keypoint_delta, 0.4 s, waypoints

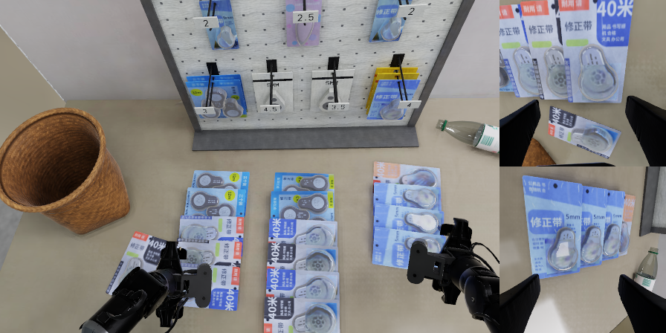R 313 809 228, 6 82 56, 15 -56 81, 83. L -242 817 181, 0 95 30, -7 30 -95, 89. Camera 927, -9 87 48, 99 11 0

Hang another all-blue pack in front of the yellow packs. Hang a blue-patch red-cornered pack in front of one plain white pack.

R500504493502504486499506499 L503497499504501503510493509
